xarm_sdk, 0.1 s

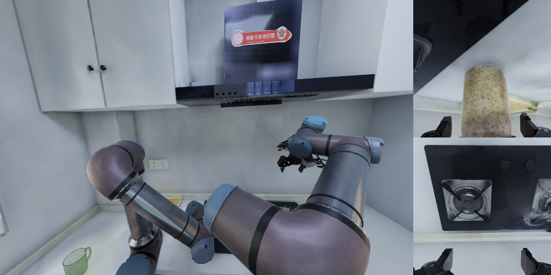R 377 -371 413, 49 1 -87, 2 100 2, 88. L 374 175 112, 67 56 -49, -64 76 -1, 88. Camera -336 6 731, 98 9 -17, 9 -100 -5
right.set_servo_cartesian([376.9, -370.5, 413.3, 178.7, 29.1, 178.1])
right.set_gripper_position(850)
left.set_servo_cartesian([373.7, 174.7, 112.2, -178.9, 60.9, -138.9])
left.set_gripper_position(850)

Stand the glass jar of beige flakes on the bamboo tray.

left.set_servo_cartesian([370.9, 180.4, 99.3, -179.6, 62.4, -140.2])
